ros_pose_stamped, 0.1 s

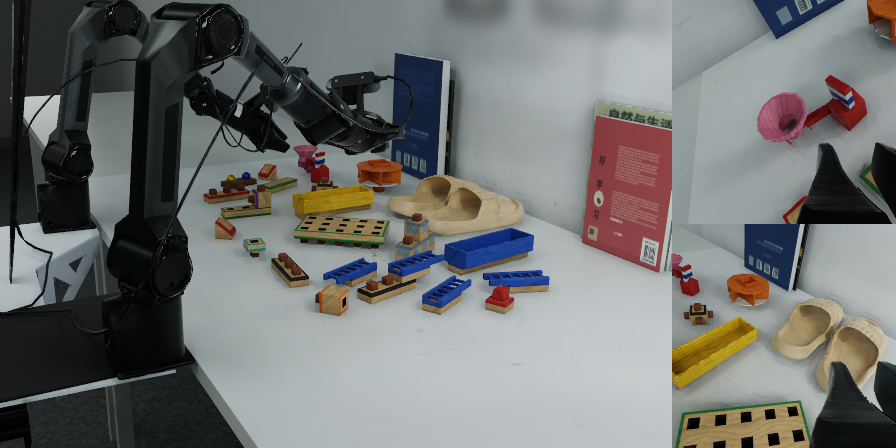R 452 -69 190, 77 55 -33, 62 -76 17, 22. L 479 397 100, 85 7 -53, -21 -87 -45, 29. Camera -200 -1169 451, 44 84 -30, 89 -46 1
right_pose: {position: {x: 0.4521, y: -0.0687, z: 0.1903}, orientation: {x: -0.750, y: -0.319, z: -0.566, w: 0.126}}
right_gripper: {position: 0.0218}
left_pose: {position: {x: 0.4788, y: 0.3968, z: 0.1001}, orientation: {x: -0.849, y: 0.206, z: -0.460, w: 0.155}}
left_gripper: {position: 0.0285}

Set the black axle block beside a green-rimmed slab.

right_pose: {position: {x: 0.4784, y: -0.0984, z: 0.1752}, orientation: {x: -0.799, y: -0.280, z: -0.531, w: 0.045}}
right_gripper: {position: 0.0210}
left_pose: {position: {x: 0.4662, y: 0.4027, z: 0.1013}, orientation: {x: -0.892, y: 0.172, z: -0.382, w: 0.172}}
left_gripper: {position: 0.0300}
